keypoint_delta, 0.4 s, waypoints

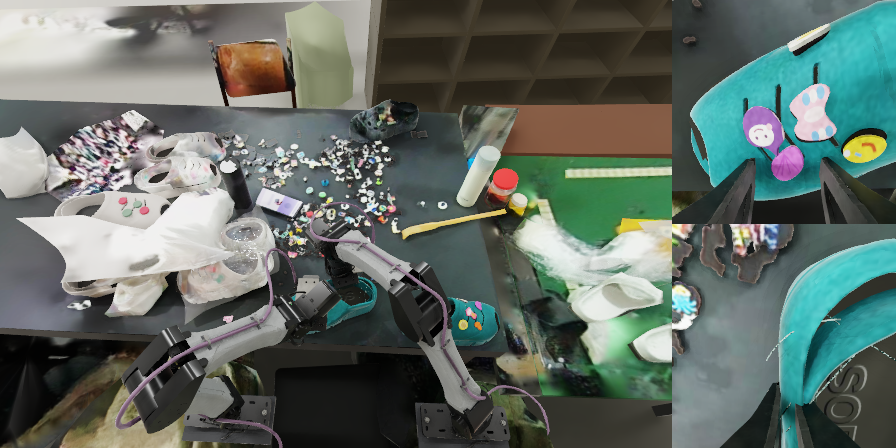R 23 941 431, 12 99 3, 28 0 -96, 6. L -71 913 327, 5 90 43, 100 -3 -4, 39. Camera 1007, 0 83 55, 100 0 0

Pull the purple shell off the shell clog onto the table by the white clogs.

R500500500502500494498500506 L499506503505500498496500499
